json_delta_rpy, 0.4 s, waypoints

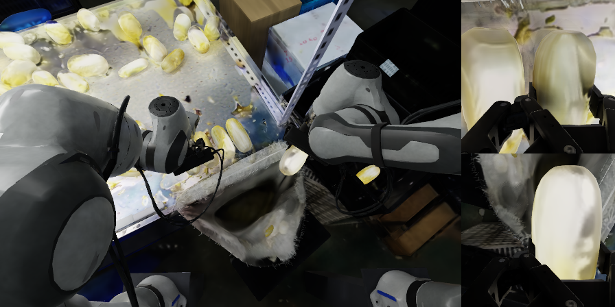R 418 -78 133, -11 13 -99, 60 80 4, 61. L 444 285 31, 0 0 -100, -43 90 0, 54. Camera 132 140 830, 38 -1 -92, -2 -100 0

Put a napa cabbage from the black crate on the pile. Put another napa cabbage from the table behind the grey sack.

{"right": {"position": {"x": 11.4, "y": 59.8, "z": 7.2}, "rotation": {"roll": -0.4, "pitch": 0.6, "yaw": 15.2}, "grip": 0.23}, "left": {"position": {"x": -1.3, "y": 0.9, "z": 7.3}, "grip": 0.79}}
